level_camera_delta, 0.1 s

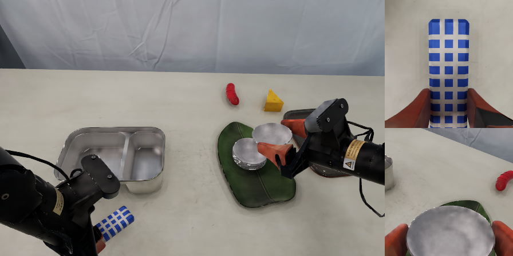R 174 372 354, -64 38 67, 71 -3 70, 78. L -156 427 173, 15 98 14, 68 0 -73, 33. Camera 485, 1 70 71, 100 -2 0

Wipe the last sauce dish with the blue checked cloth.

R511529496492499499488 L503509503501498498487
